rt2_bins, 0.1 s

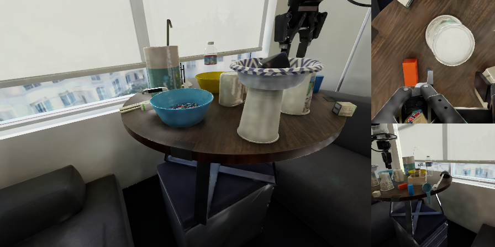R 403 -6 148, -2 1 -100, 28 96 0, 58. Camera 193 490 196, 75 -47 -47, -56 -82 -7

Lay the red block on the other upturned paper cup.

0 130 119 122 128 128 128 87
